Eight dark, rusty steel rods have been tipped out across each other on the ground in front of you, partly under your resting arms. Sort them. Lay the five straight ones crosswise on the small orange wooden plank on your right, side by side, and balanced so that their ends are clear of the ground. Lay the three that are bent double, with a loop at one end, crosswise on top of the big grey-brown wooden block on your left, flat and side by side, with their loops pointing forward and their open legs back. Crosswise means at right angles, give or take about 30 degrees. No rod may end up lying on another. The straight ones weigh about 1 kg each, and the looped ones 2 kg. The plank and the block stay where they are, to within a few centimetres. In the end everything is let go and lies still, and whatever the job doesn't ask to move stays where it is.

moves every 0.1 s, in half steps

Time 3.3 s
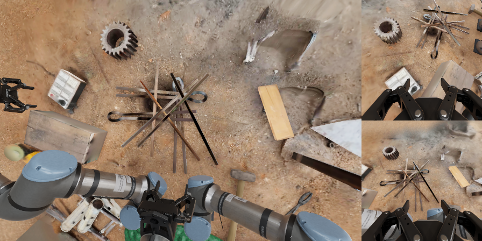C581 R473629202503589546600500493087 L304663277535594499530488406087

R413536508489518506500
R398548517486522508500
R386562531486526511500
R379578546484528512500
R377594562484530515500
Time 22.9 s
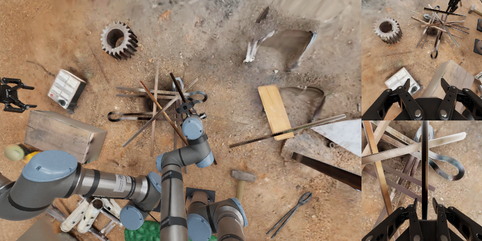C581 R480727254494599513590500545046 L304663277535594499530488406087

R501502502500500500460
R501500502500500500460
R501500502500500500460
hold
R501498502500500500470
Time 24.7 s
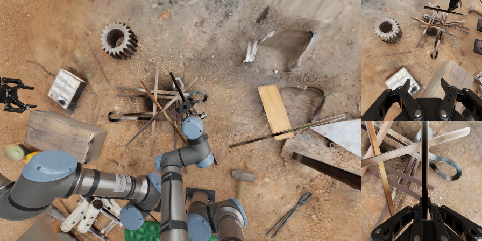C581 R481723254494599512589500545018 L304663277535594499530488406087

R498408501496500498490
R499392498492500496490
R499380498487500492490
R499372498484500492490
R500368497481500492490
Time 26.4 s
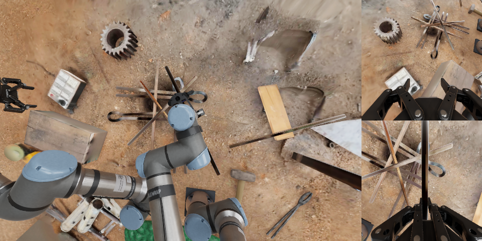C581 R481693253500600500590500544018 L304663277535594499530488406087

R601520544500552500490
R671536564500586500490
R742552576500618500490
R708546561500600500490
R758558551500620500490
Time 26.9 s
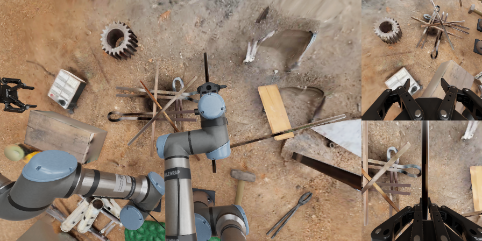C581 R505698262500600500600500503018 L304663277535594499530488406087

R697546532500588500490
R753560518500610500490
R696548508500584500490
R754564489500608500490
R698550487500582500490
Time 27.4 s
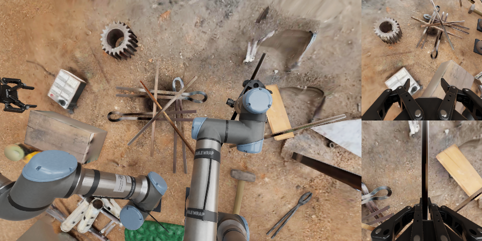C581 R539705265500600500589500454018 L304663277535594499530488406087

R750566463500602500490
R692552466500578500490
R730564443500594500490
R741570422500600500490
R694558432500580500490
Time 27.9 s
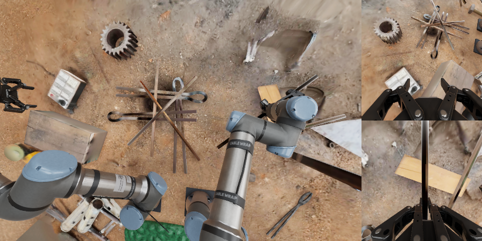C581 R572714259500600500557500418018 L304663277535594499530488406087

R684556425500576500490
R642546436500558500490
R598532454500540500490
R562522469500526500490
R534514482500514500490
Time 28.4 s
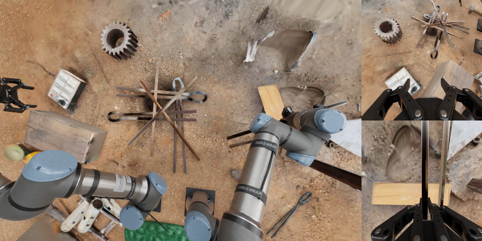C581 R592720251500600500532500405018 L304663277535594499530488406087

R518508491500508500490
R509506496
R506504498
R503504498
R502504499
R502504499
hold
R502514499
R502524499
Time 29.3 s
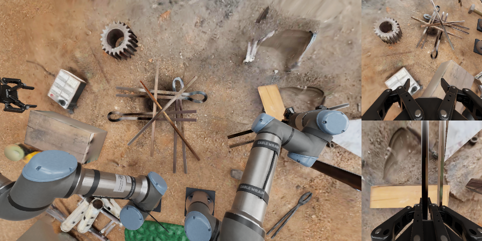C581 R593721250500600500529500404018 L304663277535594499530488406087

R502532499
R500538497
R499536498
R499534498
R499528498
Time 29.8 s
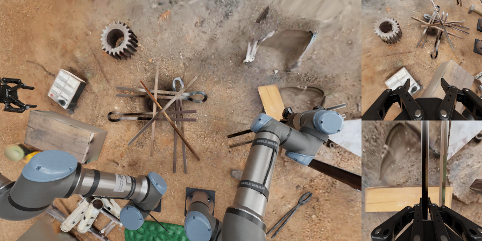C581 R593725250500600500529500404018 L304663277535594499530488406087

R499524498
R499518498
R499514498
R499510498500500500518
R499506498500500500518
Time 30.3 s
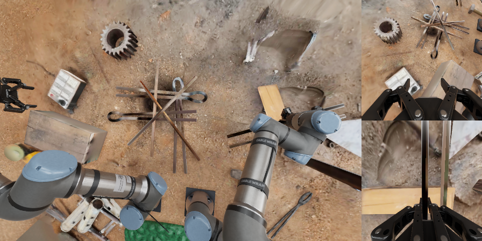C581 R593728250500600500529500404018 L304663277535594499530488406087

R499504498500500500518
R498502497500500500518
R498502497500500500511
R499502496
R498492497
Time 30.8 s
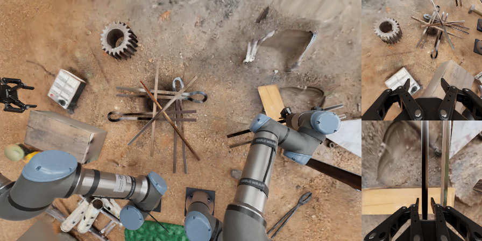C581 R593728250500600500529500404036 L304663277535594499530488406087

R499484498
R499462498498498501510
R499444498498498501510
R500408500498498501510
R499380498500500500510
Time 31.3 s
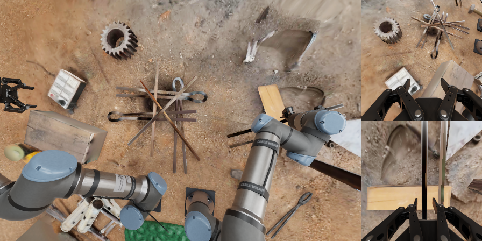C581 R593721250500600500530500405046 L304663277535594499530488406087

R499398498
R499426498
R499456498
R499478498
R499490498
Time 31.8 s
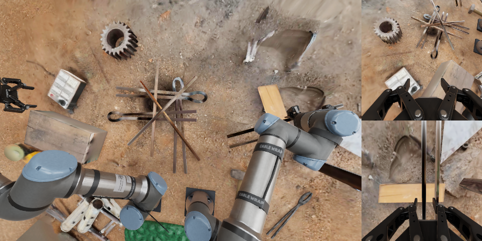C581 R593711250500600500529500404046 L304663277535594499530488406087

R499494498
hold
hold
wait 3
R490502507
R462502529501496502500
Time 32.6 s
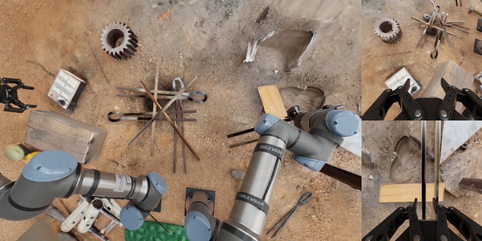C581 R593710250500600500529500404046 L304663277535594499530488406087

R413502560500492503500
R352504593501486504500
R288504621501482504500
R317504600501484504500
R270504607501482504500
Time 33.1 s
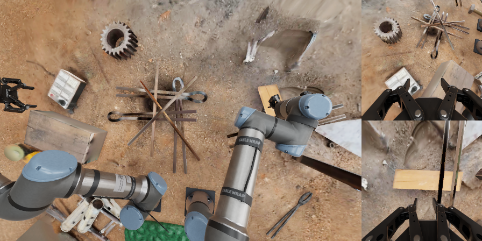C581 R572710264499600500536501407046 L304663277535594499530488406087

R223504607499478506500
R268504584500482503500
R216504581499478506500
R285502554500484503500
R229504545498480504500
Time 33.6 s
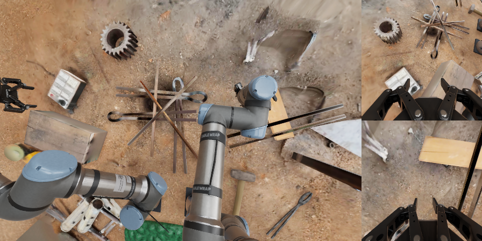C581 R535711277497600500545501411046 L304663277535594499530488406087

R293502528498486504500
R233504518498480504500
R296504508498484504500
R240504493498480504500
R299504488498484504500
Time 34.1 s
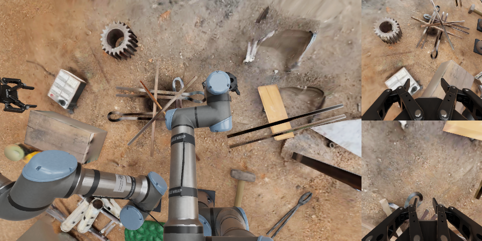C581 R500711280495600498553501415046 L304663277535594499530488406087

R252504469497482502500
R219504445495478504500
R270504450497482502500
R256504431495480504500
R265504416495480504500
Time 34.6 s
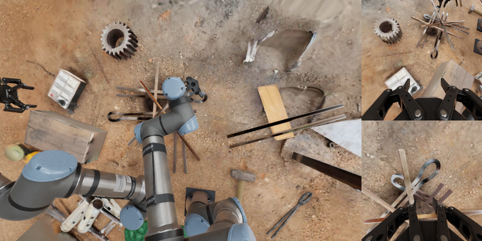C581 R463711274493600496561501421046 L304663277535594499530488406087

R272504406495482504500
R298504407496484501500
R347502422496488501500
R399502446497492500500
R443502468
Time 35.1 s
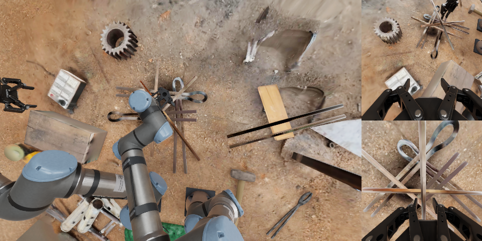C581 R436712262493600494567500426046 L304663277535594499530488406087

R471502482
R487502490
R495502494
R498502497
hold
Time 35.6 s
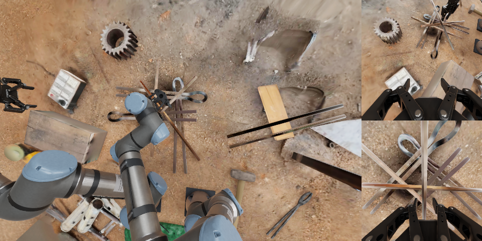C581 R433712261493600493567500426046 L304663277535594499530488406087

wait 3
R500510500
R499518498
R499528498
R498534497
R498536497
R498538497
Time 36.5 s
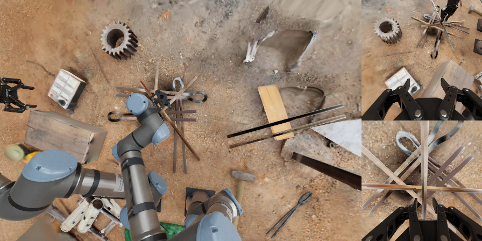C581 R433715260493600493567500426046 L304663277535594499530488406087

R498538497
R498538497
R498536497
R498534497
R496530498
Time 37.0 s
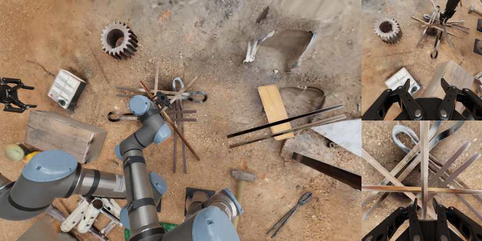C581 R432721260493600493567500426046 L304663277535594499530488406087

R497526500
R497522500
R499518498
R499514498
R500510500
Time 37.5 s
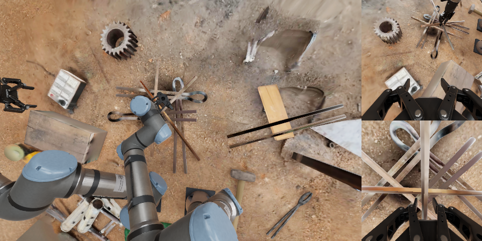C581 R432724259493600493567500426046 L304663277535594499530488406087

R500506500
R500504500
R500504500500500500460
R500502500500500500460
R500502500500500500460
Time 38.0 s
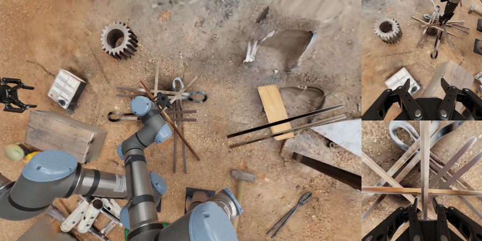C581 R432724259493600493567500426038 L304663277535594499530488406087

hold
R500502500500500500470
R500502500500500500482
R500502500500500500482
R500502500500500500482
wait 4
R500496500
R500492500
R500480500
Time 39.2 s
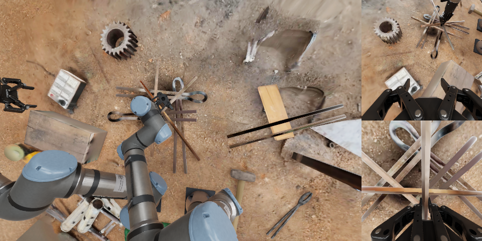C581 R432724259493600493567500426018 L304663277535594499530488406087

R500468500
R500444503
R498424504
R498392504498500507490
R497366502491500512490
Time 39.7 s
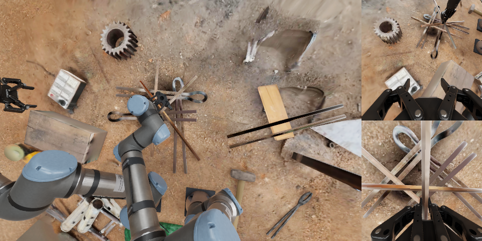C581 R432716259493599492567499426018 L304663277535594499530488406087

R497344502488500517490
R497330502484500519490
R498364501488500517490
R498404501491500512490
R500442503496500508490
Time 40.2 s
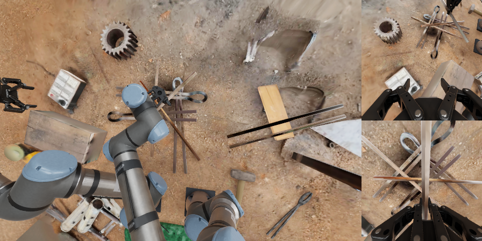C581 R432696259486598485567499426018 L304663277535594499530488406087

R500468503
R500480503
R500486503
R500490503
R498492504
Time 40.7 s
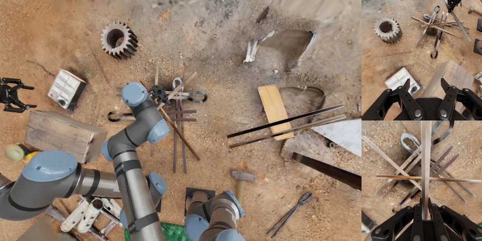C581 R432694259484598484567499426018 L304663277535594499530488406087

R498492504
R498492504
R511494512
R544500532503504500490
R596510561503510500490
R658524591502516499490
R729538616502522499490
R698532597502518499490
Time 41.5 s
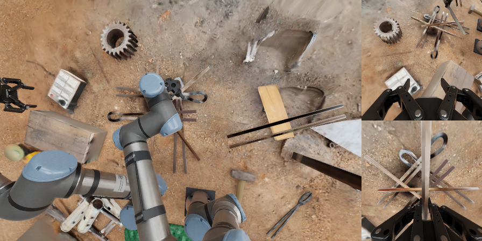C581 R448696268484598486563500422018 L304663277535594499530488406087

R753540598502522499490
R693530568500516500490
R756540568500520500490
R700532547500516500490
R771544542500522500490
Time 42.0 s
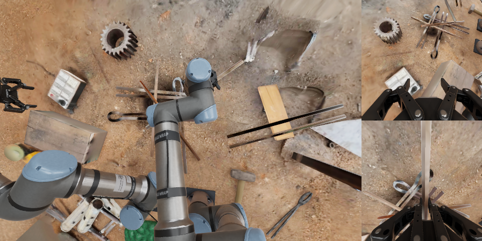C581 R479701279483598488556500417018 L304663277535594499530488406087

R713534528502516499490
R784546515502522499490
R719536506500518500490
R784548485500522500490
R718536484500516500490
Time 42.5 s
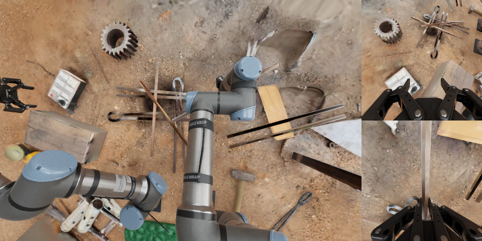C581 R515707282482598490547500412018 L304663277535594499530488406087

R773548458500520500490
R708536461500516500490
R752546436500520500490
R689534446500516500490
R720540423500518500490
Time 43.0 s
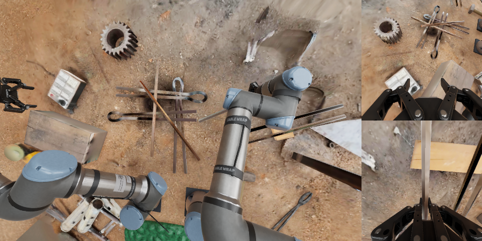C581 R554714275480598491538500407018 L304663277535594499530488406087

R723542408501518502490
R717542400501518502490
R680536413501514502490
R623524438500510500490
R574514462
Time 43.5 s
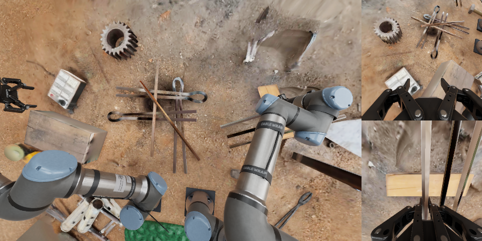C581 R581720263479598493530500405018 L304663277535594499530488406087

R540508480
R520504490
R509502496
R506500498
hold
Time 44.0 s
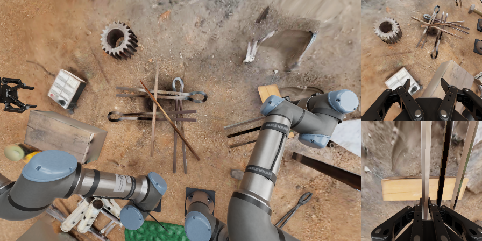C581 R585721261479598493529500404018 L304663277535594499530488406087

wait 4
R500510500
R500520500
R500528500
R499536498
R499536498
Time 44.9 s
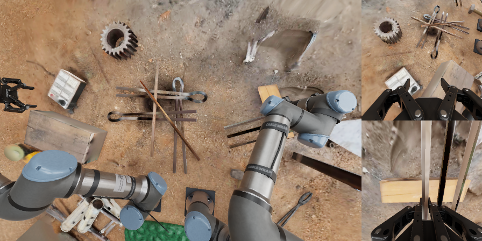C581 R585723261479598493529500404018 L304663277535594499530488406087

R499534498
R499528498
R499524498
R499518498
R497514500
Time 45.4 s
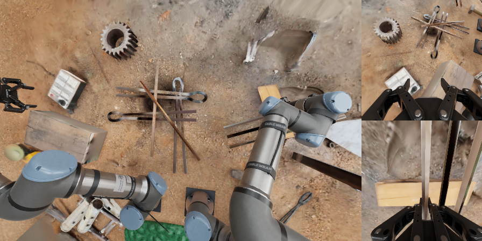C581 R585727261479598493529500404018 L304663277535594499530488406087

R497510500500500500518
R497506500500500500518
R497504500500500500518
R499502498500500500518
R499502498498500501511
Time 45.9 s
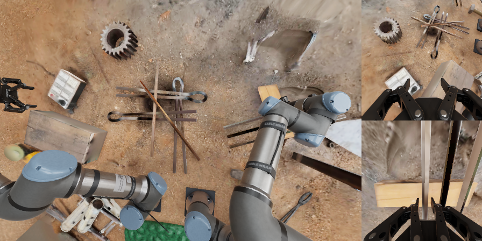C581 R585728261480598494529500404036 L304663277535594499530488406087

R499500498
R499492498
R497484500
R497464500500500500510
R497444500500500500510
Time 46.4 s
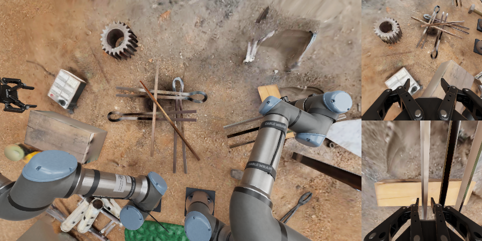C581 R585726261479598493529499404036 L304663277535594499530488406087

R500420500504500489510
R500404500508500477510
R503410500511500464500
R502422499513500458500
R502444499511500464500
